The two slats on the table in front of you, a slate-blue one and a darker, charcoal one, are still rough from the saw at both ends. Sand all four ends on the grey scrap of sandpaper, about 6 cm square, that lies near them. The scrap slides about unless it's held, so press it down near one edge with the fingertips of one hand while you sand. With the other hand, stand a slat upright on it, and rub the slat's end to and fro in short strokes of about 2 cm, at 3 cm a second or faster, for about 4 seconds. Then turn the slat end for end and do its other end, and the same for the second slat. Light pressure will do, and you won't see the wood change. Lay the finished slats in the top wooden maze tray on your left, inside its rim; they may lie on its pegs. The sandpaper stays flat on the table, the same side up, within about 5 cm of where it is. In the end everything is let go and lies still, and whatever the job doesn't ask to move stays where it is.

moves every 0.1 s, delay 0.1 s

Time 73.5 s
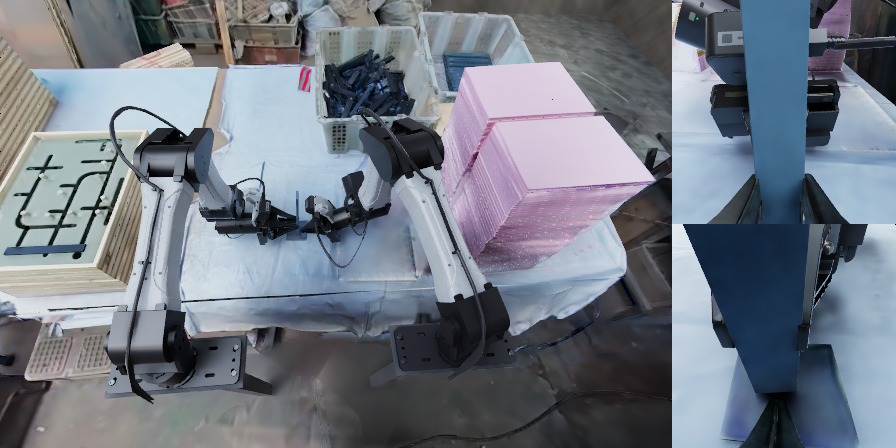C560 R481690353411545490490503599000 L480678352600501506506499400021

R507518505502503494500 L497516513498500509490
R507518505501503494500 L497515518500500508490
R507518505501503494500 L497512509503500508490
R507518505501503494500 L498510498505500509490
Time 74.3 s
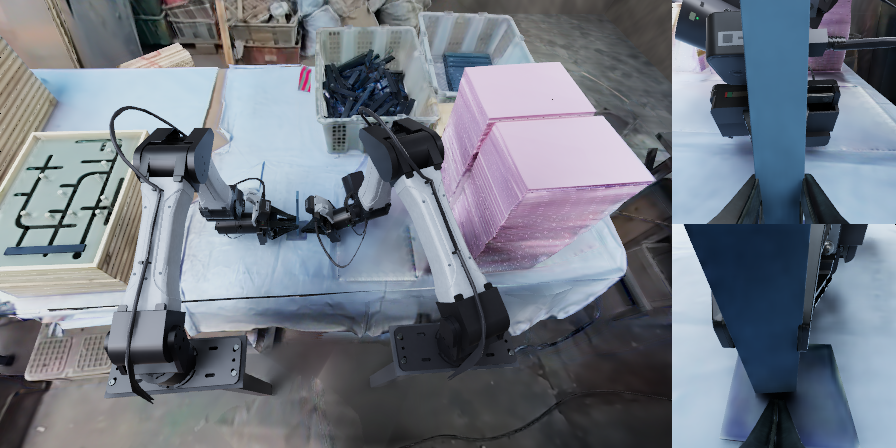C560 R481690353411545490490503599000 L480678352600501505506498400021

R507518505501503494500 L494457511493499507490
R507518505501503494500 L492436515492497504490
R507518505501503494500 L492424515487496501490
R507518505501503494500 L492422511480495499490
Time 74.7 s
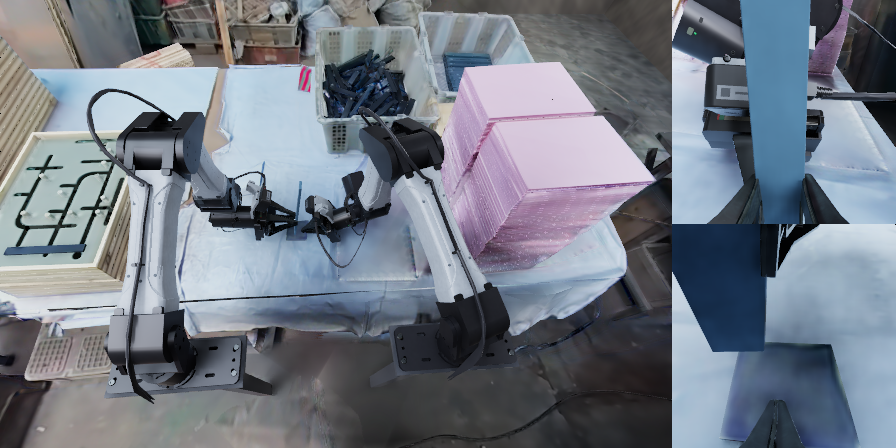C560 R481690353411545490490503599000 L480667351600509504506485401021

R507518505501503494500 L492447509485495499490
R507518505501503494500 L492470506491496500490
R507518505501503494500 L493487504493497500490
R507518505502503494500 L493491504497498500490
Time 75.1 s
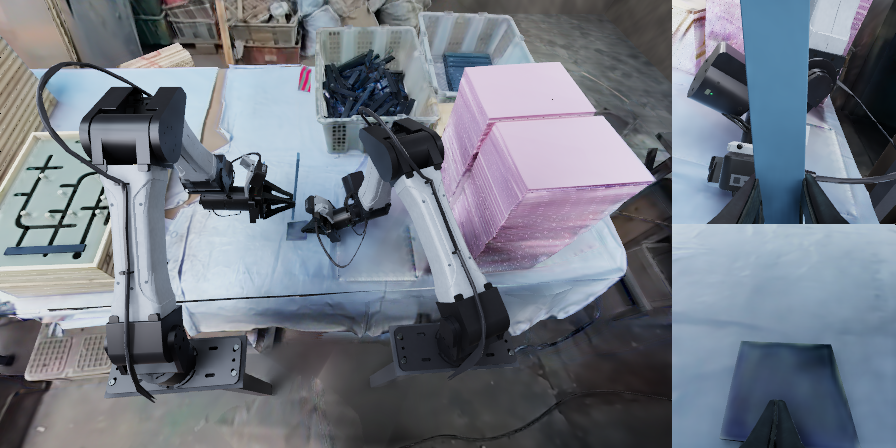C560 R481690353411545490490503599000 L479653353599509506508472404021

R507518505501503494500 L493490505
R507518505501503494500 L493490507503498500490
R507518505501503494500 L494490509505498500490
R507518505502503494500 L497491507504499500490
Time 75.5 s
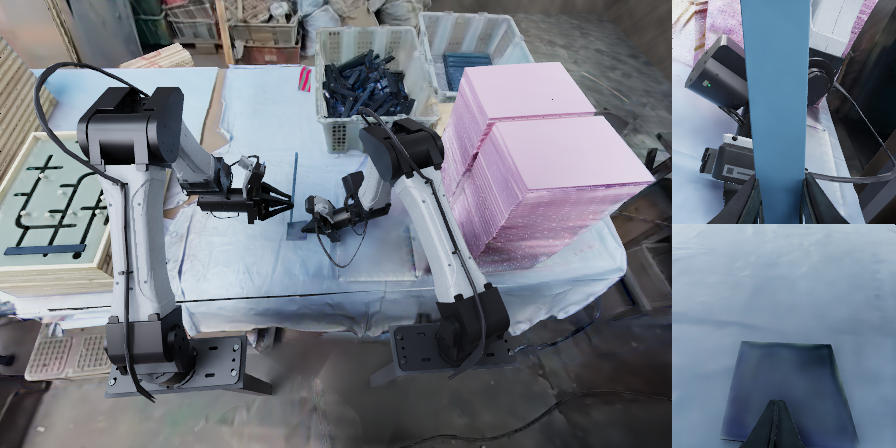C560 R481690353411545490490503599000 L478653352599510507509467406021

R507518505501503494500 L499493504
R507518505501503494500 L500498501
R507518505501503494500
R507518505501503494500
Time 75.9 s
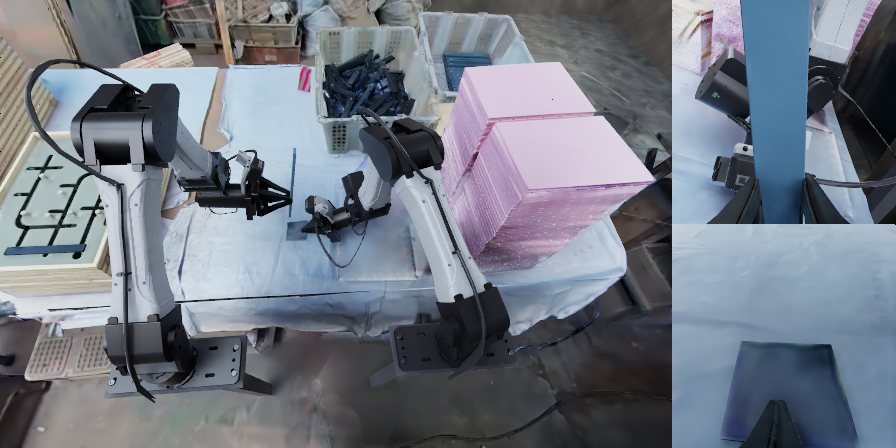C560 R481690353411545490490503599000 L478651354599510507510470405021

R507518505501503494500 L500500500478498498490
R507518505501503494500 L500500500455496496490
R507518505501503494500 L500500500438494495490
R507518505501503494500 L500500500428494494490
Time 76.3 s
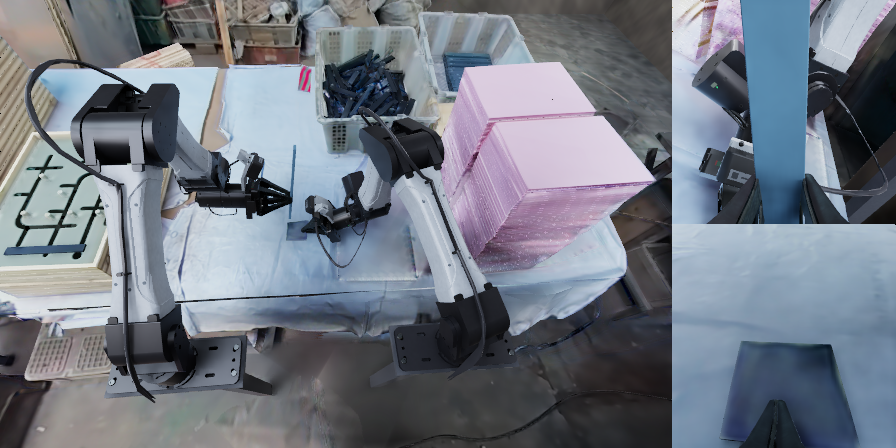C560 R481690353411545490490503599000 L478651354599510507511449414021

R507518505501503494500 L500500499423493494490
R507518505501503494500 L500500500423493494490
R507518505502503494500 L500500501422493494490
R507518505501503494500 L500500501421493494490
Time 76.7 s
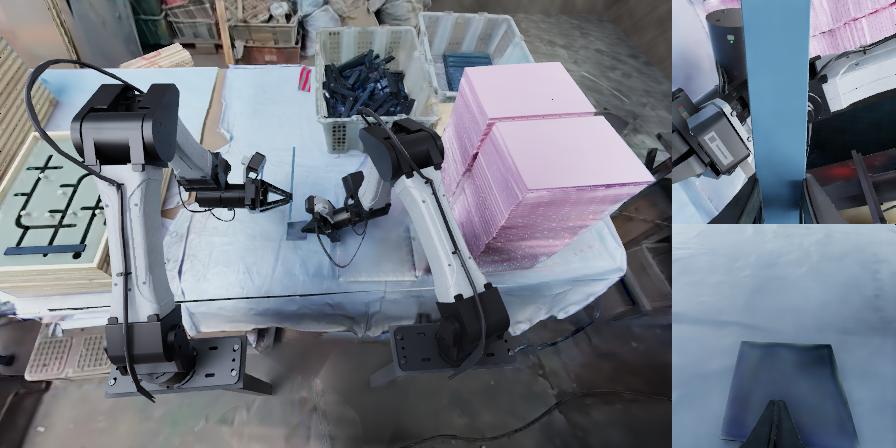C560 R481690353411545490490503599000 L478651353599510507511405472021

R507518505501503494500 L500500501421493494490
R507518505501503494500 L500500502421493494490
R507518505501503494500 L500500502421493494490
R507518505501503494500 L500500503421492494490
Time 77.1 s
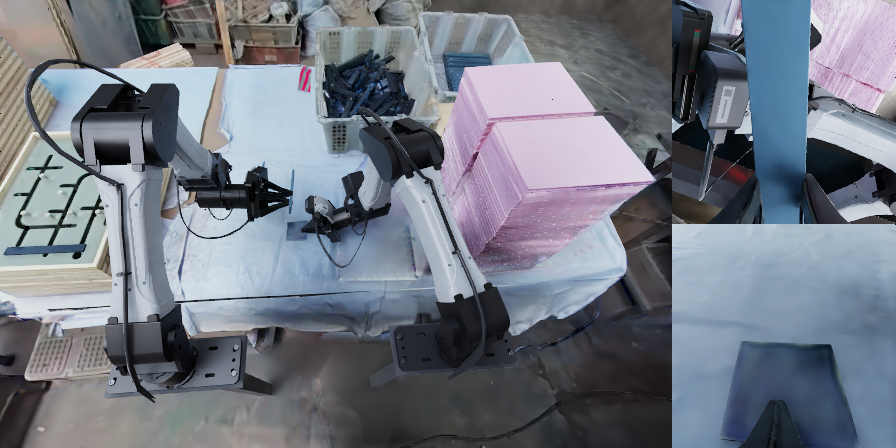C560 R481690353411545490490503599000 L478651353599510507505412547021

R507518505501503494500 L500501502420492494490
R507518505502503494500 L500501499417493494490
R507518505501503494500 L500504496435494495490
R507518505501503494500 L500507499458496497490
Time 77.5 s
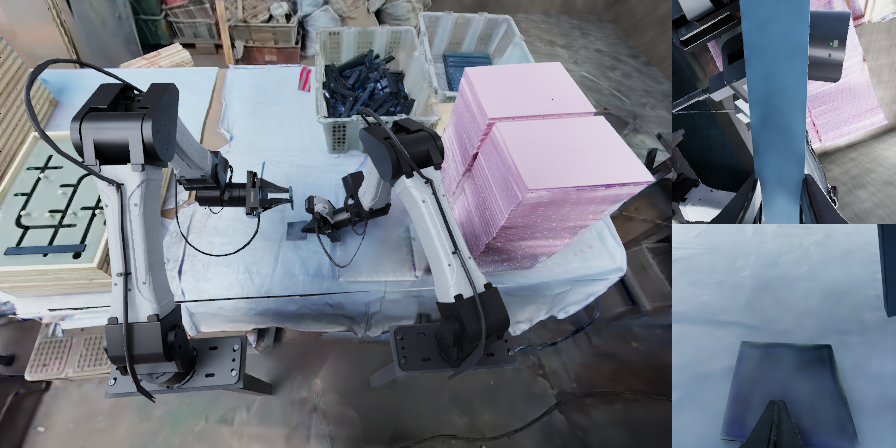C560 R481690353411545490490503599000 L478650354599510507496469595021

R507518505501503494500 L500510499473497498490
R507518505501503494500 L500513496477498498490
R507518505501503494500 L501513494483499498490
R507518505501503494500 L501513493488500499490
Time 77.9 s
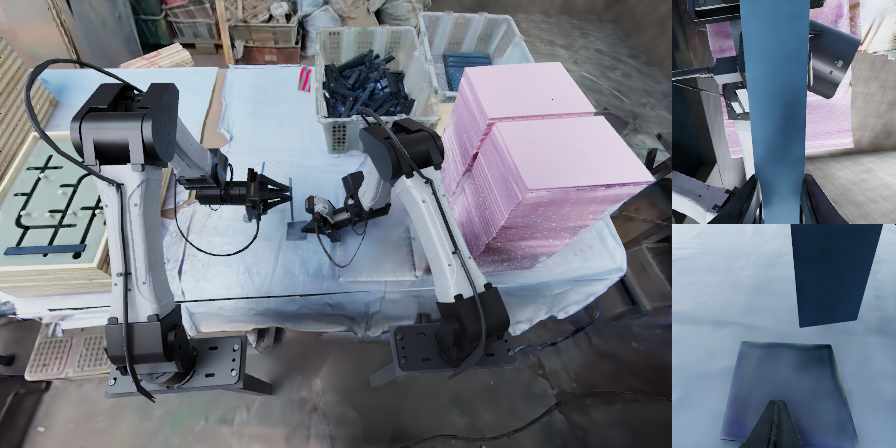C560 R481690353411545490490503599000 L478650355599510508493493600021

R507518505501503494500 L501513494492500499490
R507518505501503494500 L501513495495500499490
R507518505502503494500 L500513496496500499490
R507518505501503494500 L501513495495500499490
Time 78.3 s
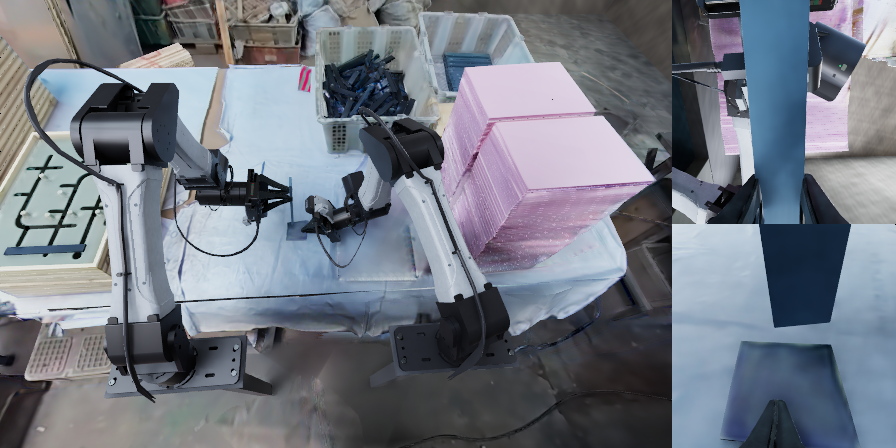C560 R481690353411545490490503599000 L478650355599510508493498600021

R507518505501503494500 L500510497497500500490
R507518505501503494500 L500505498
R507518505501503494500
R507518505501503494500
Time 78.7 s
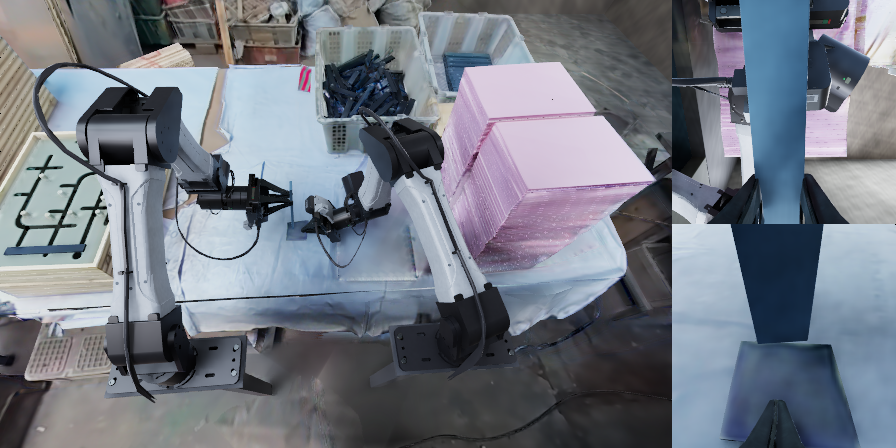C560 R481690353411545490490503599000 L478653354599510507493501600021

R507518505501503494500
R507518505501503494500
R507518505501503494500
R507518505501503494500 L503508499
R507518505501503494500 L505517497500502500490
R507518505501503494500 L506522491495502499490
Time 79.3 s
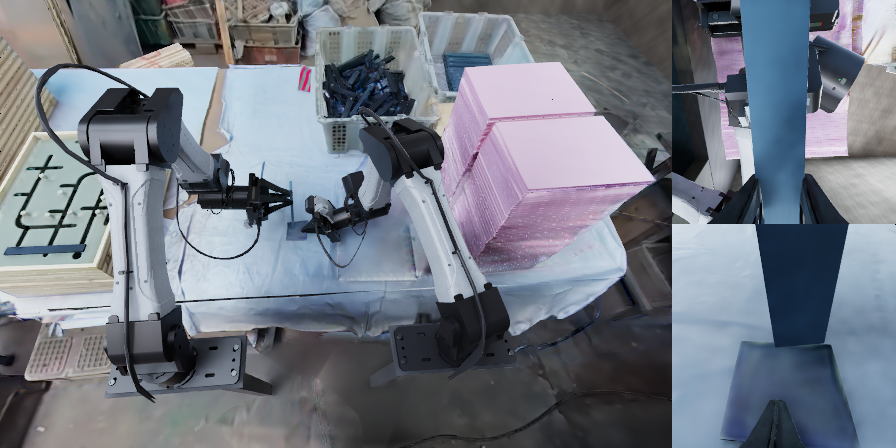C560 R481690353411545490490503599000 L478654355599510508492499600021

R507518505502503494500 L505524489497501500490
R507518505501503494500 L504519489
R507518505501503494500 L504515485
R507518505501503494500 L504516490496501500490
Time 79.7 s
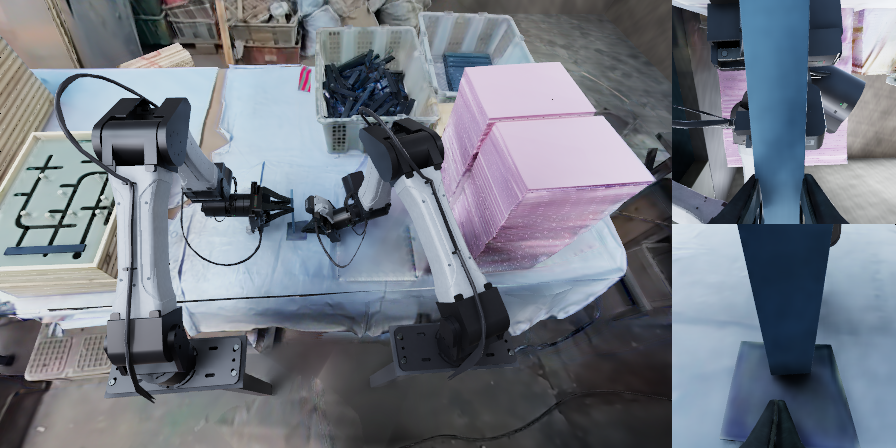C560 R481690353411545490490503599000 L478660354599509508492498600021

R507518505501503494500 L503518498495501501490
R507518505501503494500 L503517506495501502490
R507518505501503494500 L504516512497502504490
R507518505501503494500 L505514500499502506490
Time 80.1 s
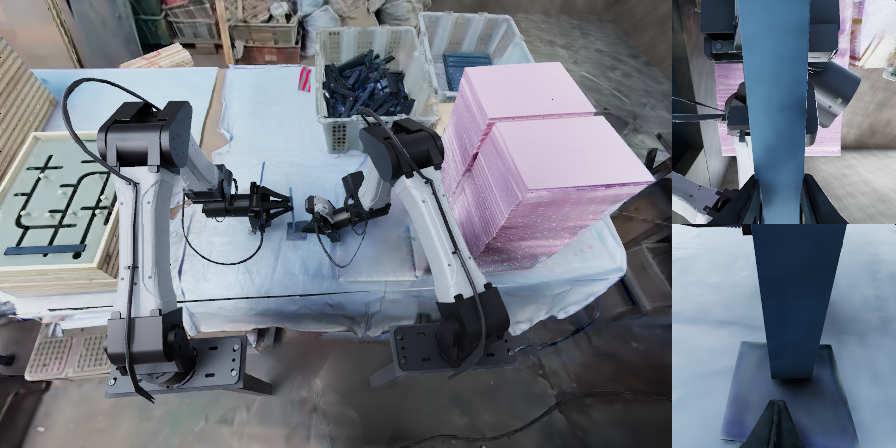C560 R481690353411545490490503599000 L477660356600504508492504600021

R507518505501503494500 L506511487503502507490
R507518505501503494500 L506512477505502507490
R507518505501503494500 L506512471503502508490
R507518505501503494500 L506515483499502508490
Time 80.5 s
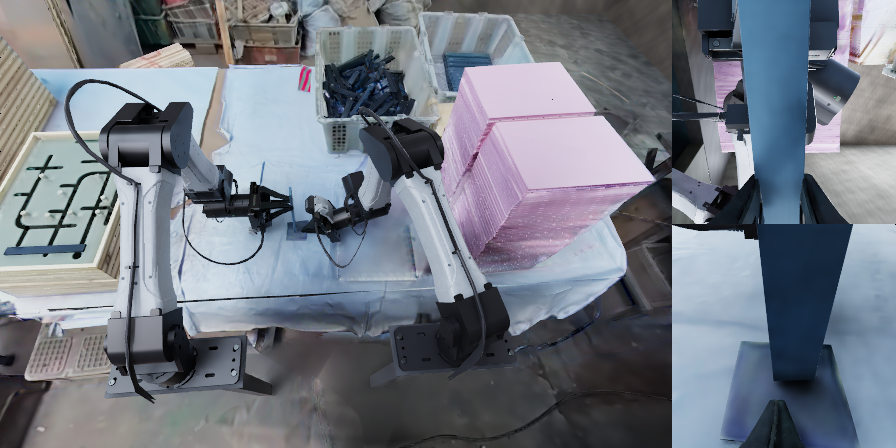C560 R481690353411545490490503599000 L477660355600502508492501600021

R507518505501503494500 L505518497497502508490
R507518505501503494500 L504517507496502508490
R507518505501503494500 L504516513497502508490
R507518505501503494500 L505513501501502508490
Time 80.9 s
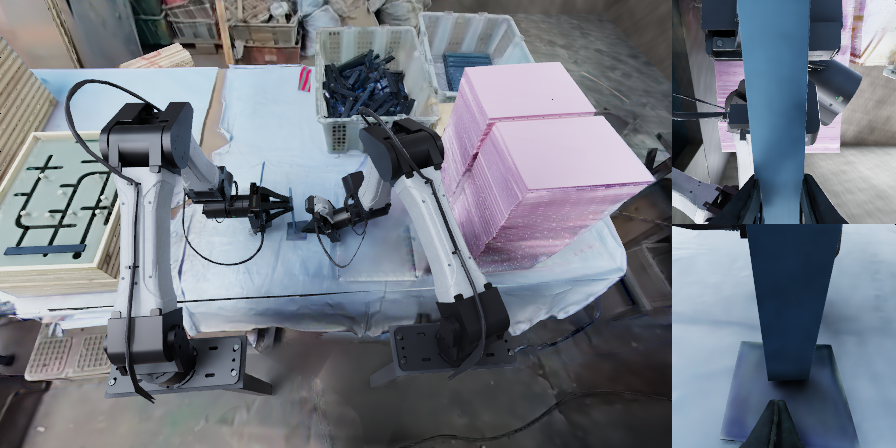C560 R481690353411545490490503599000 L477660355600502508492505600021

R507518505501503494500 L506511489503502508490
R507518505501503494500 L506511479504502508490
R507518505501503494500 L506512473503502509490
R507518505501503494500 L506515485500502509490
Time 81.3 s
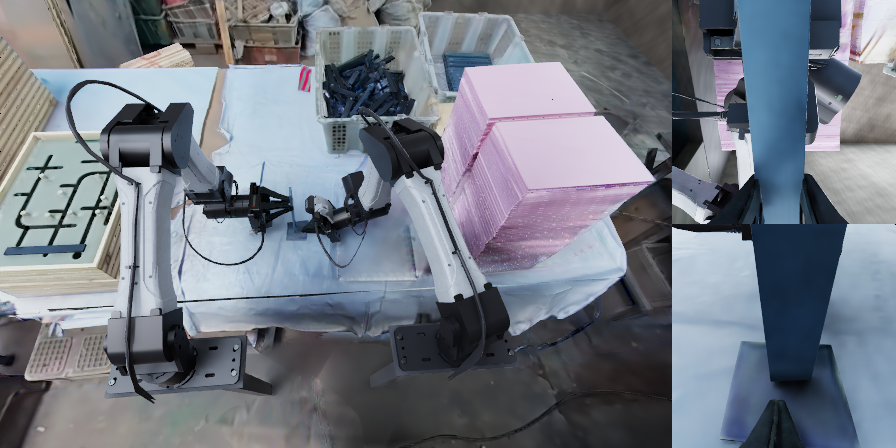C560 R481690353411545490490503599000 L477660355600501508492501600021

R507518505501503494500 L505518498497502509490
R507518505501503494500 L504517508496502508490
R507518505501503494500 L504516514497502508490
R507518505501503494500 L504513501500502508490
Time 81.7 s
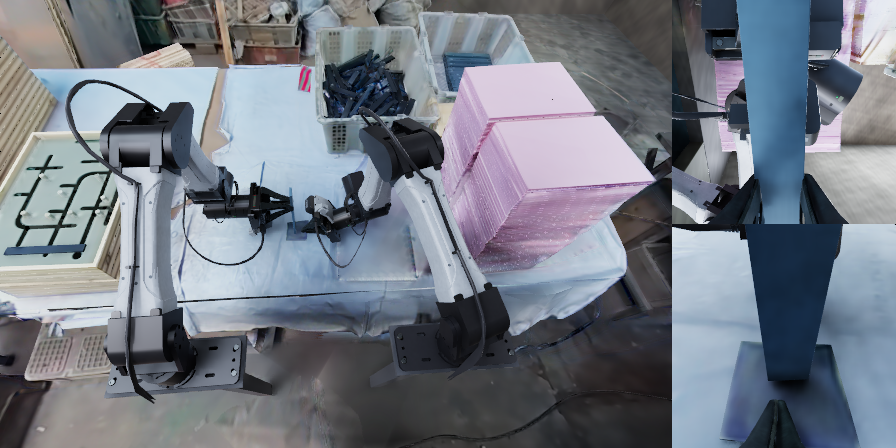C560 R481690353411545490490503599000 L477660355600502508492503600021

R507518505501503494500 L505511489503502509490
R507518505501503494500 L506512479505502509490
R507518505501503494500 L506512473503502509490
R507518505502503494500 L505515485500502509490
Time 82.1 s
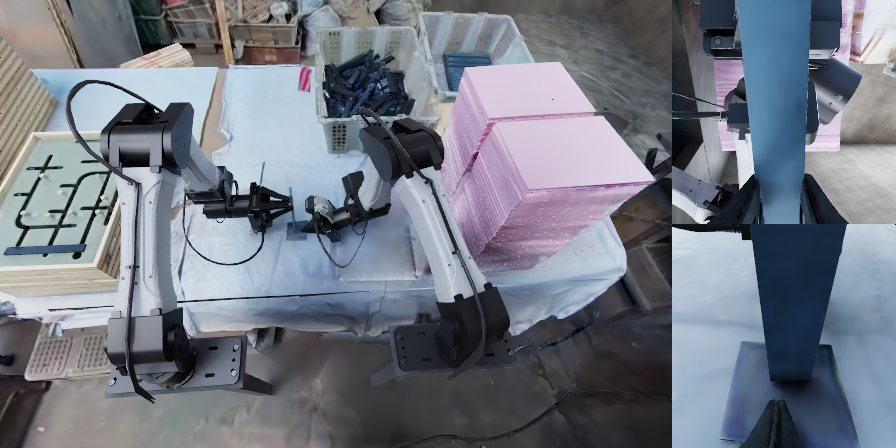C560 R481690353411545490490503599000 L477660355600501508492501600021

R507518505501503494500 L505518498497502508490
R507518505501503494500 L504517507496502508490
R507518505501503494500 L504516513498502508490
R507518505501503494500 L505513501500502508490
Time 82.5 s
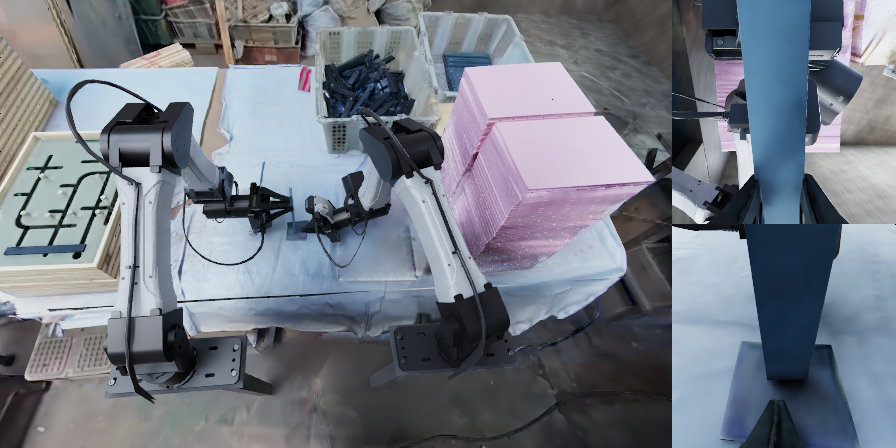C560 R481690353411545490490503599000 L477660355600502508492505600021

R507518505502503494500 L505511489503502508490
R507518505501503494500 L506512479504502509490
R507518505501503494500 L506513473504502509490
R507518505501503494500 L505515485500502509490
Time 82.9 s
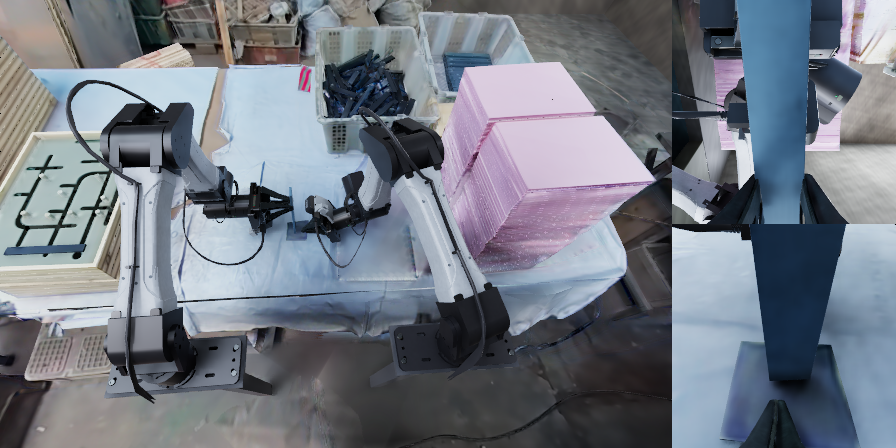C560 R481690353411545490490503599000 L477660354600501508492501600021

R507518505501503494500 L505518498497502509490
R507518505501503494500 L504517507496502509490
R507518505501503494500 L503516514497501508490
R507518505502503494500 L504513502500502508490
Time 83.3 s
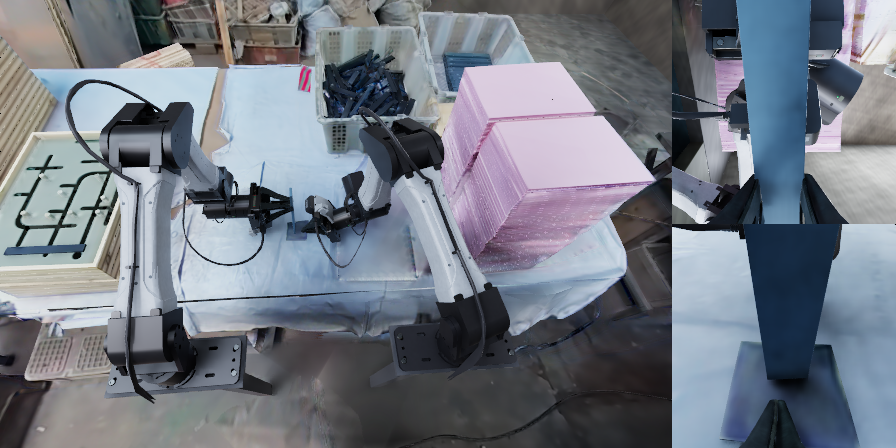C560 R481690353411545490490503599000 L477660355600502508492504600021

R507518505501503494500 L505511490502502508490
R507518505501503494500 L506512480504502509490
R507518505501503494500 L506513473503502508490
R507518505501503494500 L505515484500502508490
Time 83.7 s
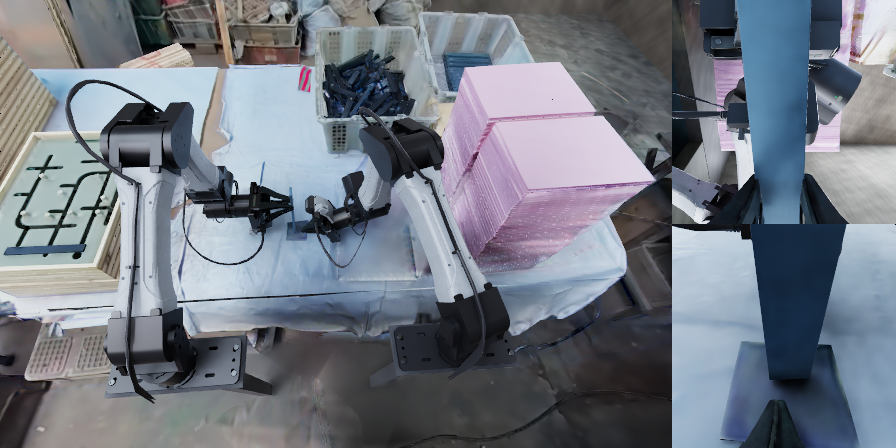C560 R481690353411545490490503599000 L477660355600502508492502600021

R507518505501503494500 L504518498497502508490
R507518505501503494500 L504517507496502508490
R507518505501503494500 L504517513498502508490
R507518505501503494500 L504514501501502508490
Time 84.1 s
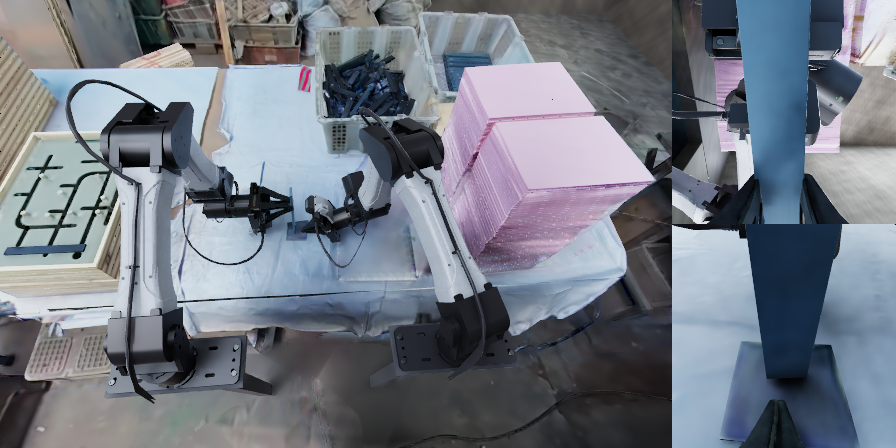C560 R481690353411545490490503599000 L477660355600502508492505600021

R507518505501503494500 L505511489504502508490
R507518505501503494500 L506512479505502509490
R507518505502503494500 L506513472504502509490
R507518505501503494500 L504496487500502509490
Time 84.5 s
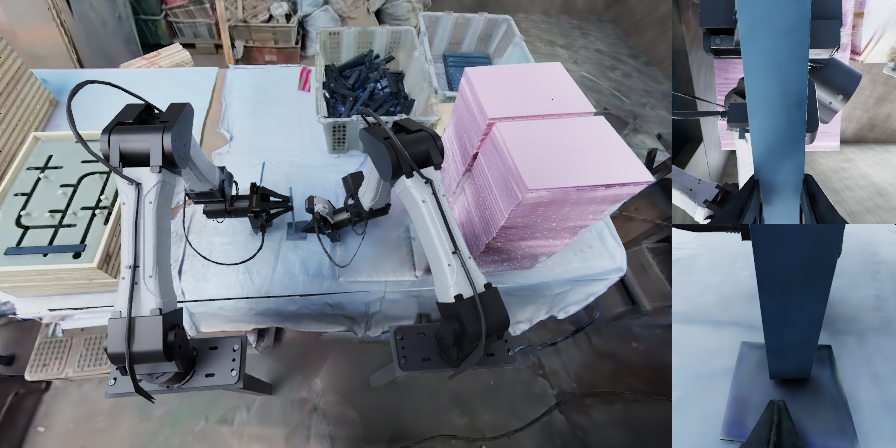C560 R481690353411545490490503599000 L477660354600501508492501600021

R507518505501503494500 L502479503497502509490
R507518505501503494500 L496468506499502508490
R507518505501503494500 L490458511509502506490
R507518505501503494500 L492465512517502504490
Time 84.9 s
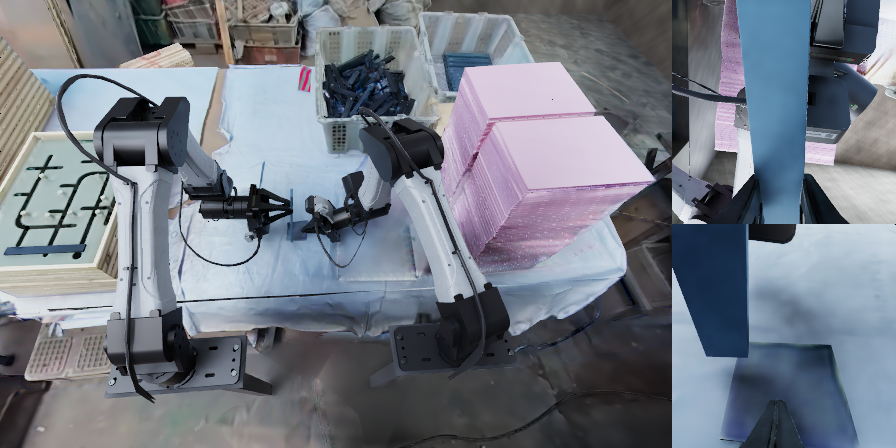C560 R481690353411545490490503599000 L477656351600507506493519598021

R507518505501503494500 L493480511522501504490
R507518505501503494500 L497489506518501503490
R507518505501503494500 L500490503511501503490
R507518505501503494500 L500489502508501502490
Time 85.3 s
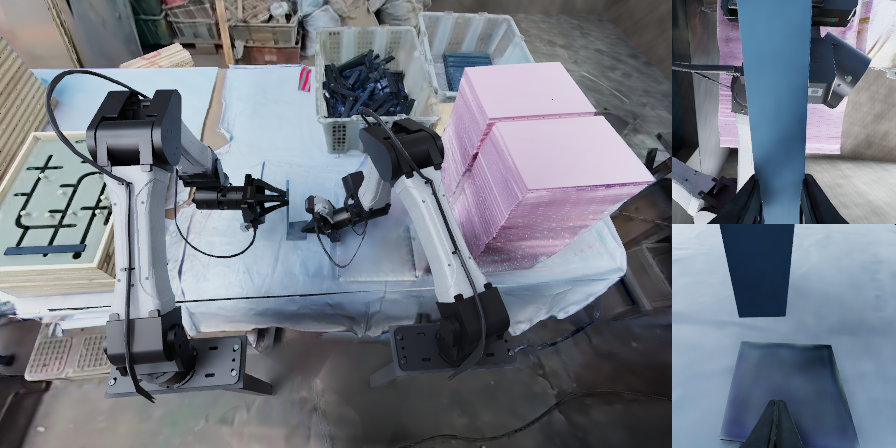C560 R481690353411545490490503599000 L476652354599508506493508599021

R507518505501503494500 L500488501504501502490
R507518505501503494500 L500490500
R507518505501503494500 L500495500
R507518505501503494500 L500499498
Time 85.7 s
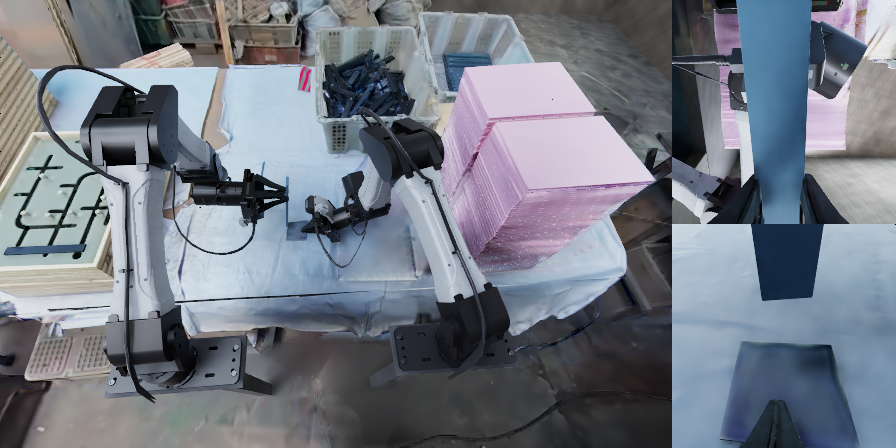C560 R481690353411545490490503599000 L475650355599509506494502600021

R507518505501503494500 L500501498
R507518505501503494500
R507518505501503494500
R507518505501503494500
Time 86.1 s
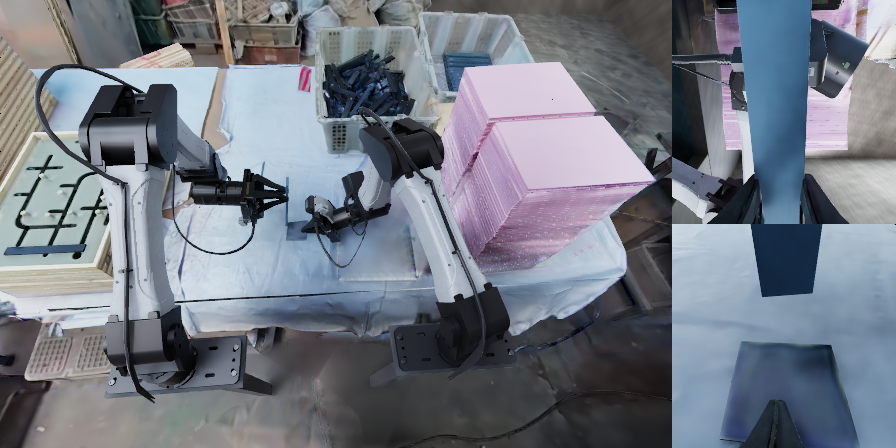C560 R481690353411545490490503599000 L475650354599510506494502600021

R507518505501503494500 L494491499502500504490
R507518505501503494500 L487483499504500508490
R507518505501503494500 L477474499506499513490
R507518505501503494500 L470471500509499516490
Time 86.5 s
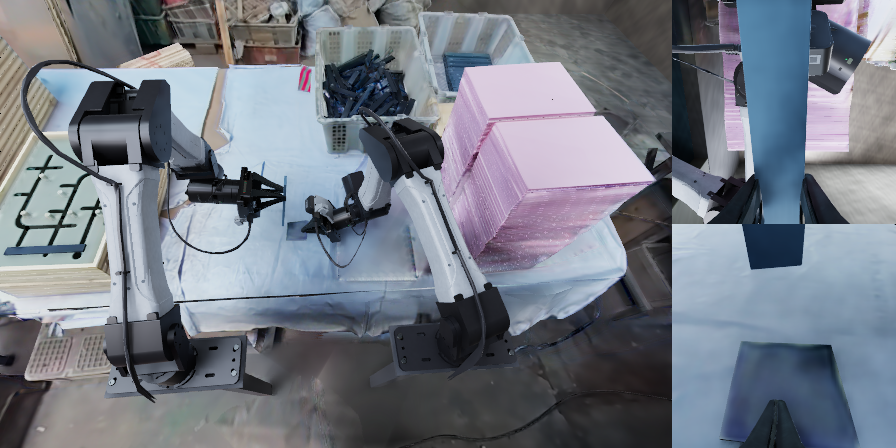C560 R481690353411545490490503599000 L473646353599514506494501600021

R507518505501503494500 L470475498507499516490
R508508505501502493500 L464478495507499520490
R508497505502501493500 L458478493507499523490
R511484506502500494500 L455480492506499523490
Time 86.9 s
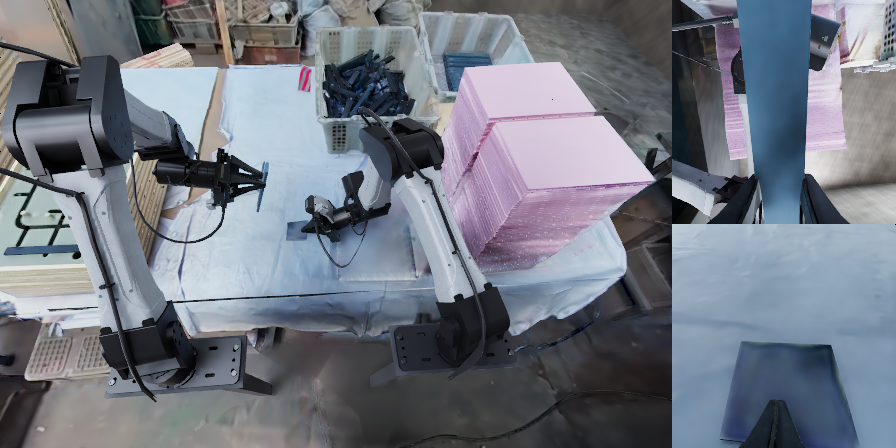C560 R481690353412546489490504599000 L462635353595529511491492599021

R513472507504500495500 L456484493506499522490
R511462511506499497500 L461490494505500520490
R514454518509499500540 L461492495504500520490
R518452520510500501540 L459490496504500521490
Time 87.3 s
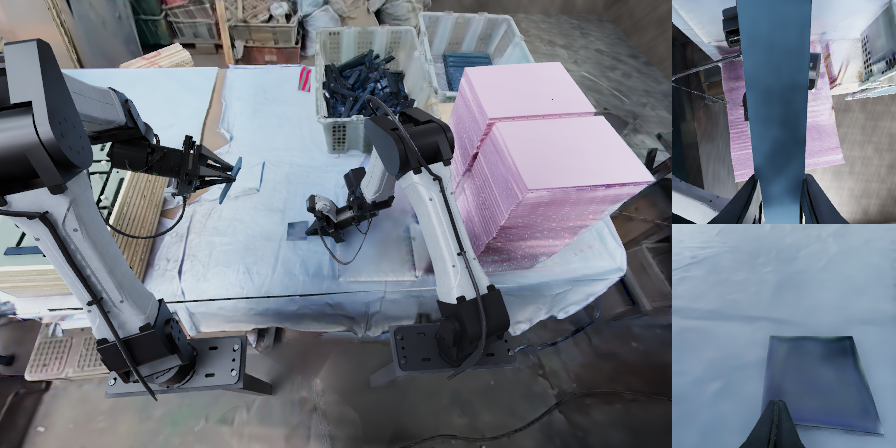C560 R485685350415551486489510599008 L449628350587547515491486599021

R520456517509500502540 L458488499505499521490
R524460514508501502540 L456488499504500521490
R527462513507502502540 L454489498503500521490
R528464512507502503530 L455491498502500521490
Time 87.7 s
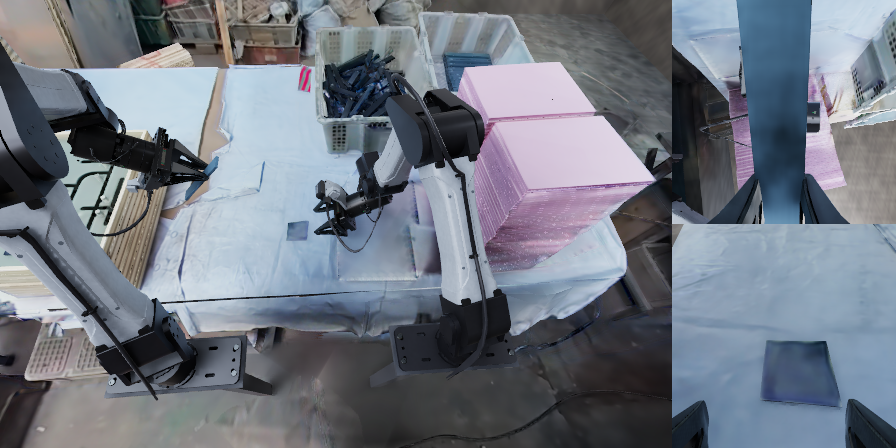C560 R492675352416552488491508599076 L437623347577562518491483598021

R519472512508501503515 L453492497502500522490
R508480510508500503505 L452492496501501522490
R502485507506499503500 L453492497501501521490
R501487506504499503500 L452494496500501522490
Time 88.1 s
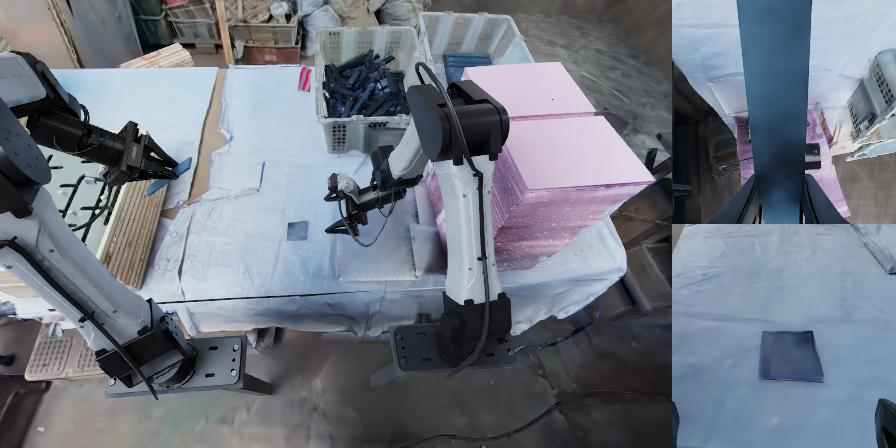C560 R497670354415552491494506600097 L423621345564575519493481598021

R501486507504499503500 L451494495499502523490
R501486507504499503500 L454494495498502522490
R500487509505500502500 L452494495498502523490
R500490508504500502500 L450495494497503523490
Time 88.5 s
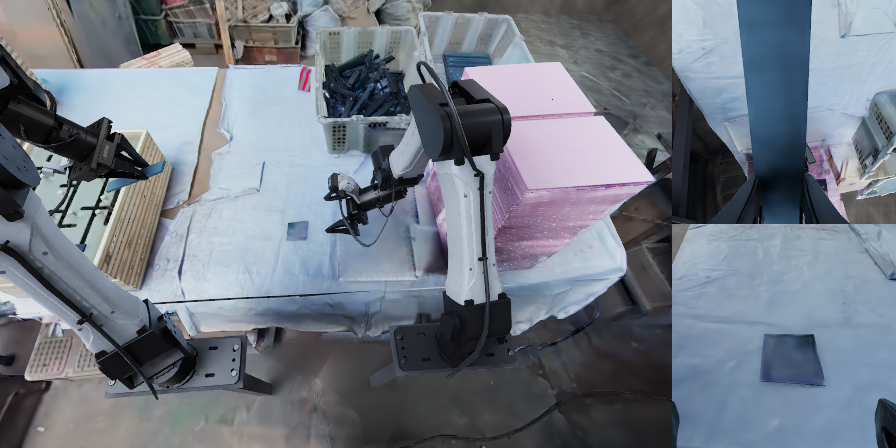C560 R497668354415551492493504600097 L411619343548586517497482598021

R500496504 L455495494497503521490
R501499502 L453497493495503522490
L451500492494504523490
L457500494494503520490
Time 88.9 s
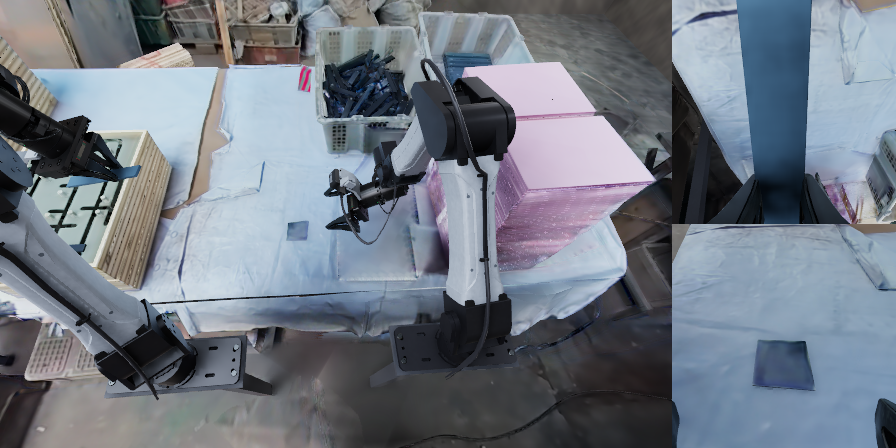C560 R498666355414550493492502600097 L399618340532594513503485599021

L454503493493504521490
L450506493492504523490
L459506495492504519490
L456509494492502518490
